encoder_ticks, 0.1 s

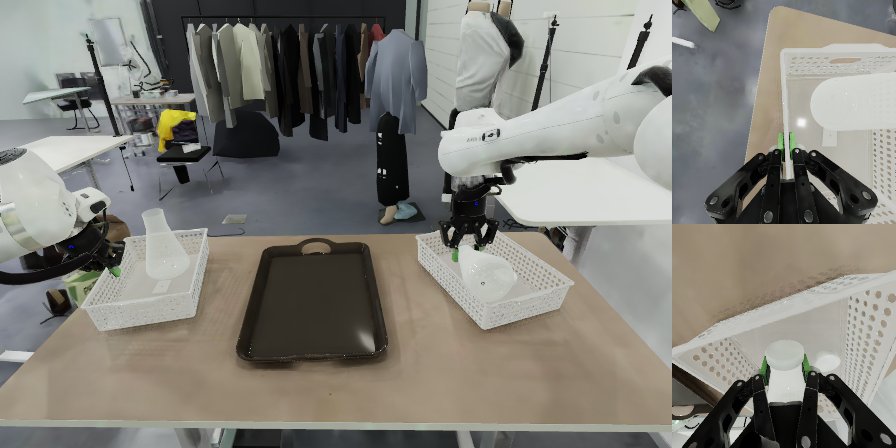R joints -16 39 33 -83 -19 105 15, 655 -320 45, -17 -1 -98, 8 -100 0, 47. L joints -7 6 19 -133 -20 159 17, 587 530 63, 36 -1 -93, 22 -97 10, 7. Camera -107 -40 553, 88 4 -47, 3 -100 -4
1867,2488,2418,1104,1830,3243,2215,47,1965,2116,2266,532,1825,3856,2237,7

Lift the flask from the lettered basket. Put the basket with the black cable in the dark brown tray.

1832,2429,2444,1068,1864,3256,2179,7,1942,2064,2270,530,1911,3812,2147,0
